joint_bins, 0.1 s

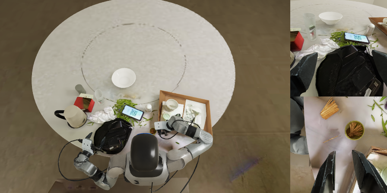R joints -63 -75 54 -36 40 50 56, 203 -100 124, -8 40 -91, 99 9 -5, 23. L joints 16 20 76 -37 -20 47 -84, 164 289 176, 90 -35 -24, -35 -93 4, 82. Camera -89 9 1140, 48 -1 -88, -1 -100 0

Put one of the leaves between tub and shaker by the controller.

116 155 141 158 112 119 137 74 128 128 128 128 128 128 128 255
